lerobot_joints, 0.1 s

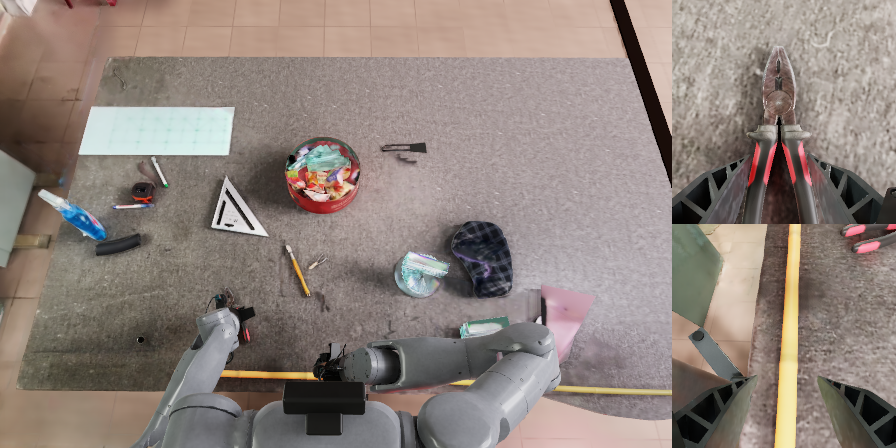R joints -42 -42 -20 -127 36 37 -3, 124 40 64, -2 58 -82, 100 3 0, 43. L joints 115 -54 -83 -117 -84 42 61, 285 286 14, 32 12 -94, 34 -94 0, 41. Camera 62 -18 1253, 38 1 -92, 1 -100 -1
{"right_j1.pos": -42.2, "right_j2.pos": -41.9, "right_j3.pos": -20.4, "right_j4.pos": -127.1, "right_j5.pos": 36.3, "right_j6.pos": 36.6, "right_j7.pos": -3.2, "right_grip.pos": 52, "left_j1.pos": 115.5, "left_j2.pos": -54.3, "left_j3.pos": -82.8, "left_j4.pos": -116.8, "left_j5.pos": -83.9, "left_j6.pos": 42.5, "left_j7.pos": 60.8, "left_grip.pos": 50}

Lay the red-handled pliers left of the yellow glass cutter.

{"right_j1.pos": -42.2, "right_j2.pos": -41.9, "right_j3.pos": -20.4, "right_j4.pos": -127.1, "right_j5.pos": 36.3, "right_j6.pos": 36.6, "right_j7.pos": -3.2, "right_grip.pos": 53, "left_j1.pos": 115.9, "left_j2.pos": -54.1, "left_j3.pos": -83.8, "left_j4.pos": -118.8, "left_j5.pos": -86.0, "left_j6.pos": 43.3, "left_j7.pos": 63.1, "left_grip.pos": 0}
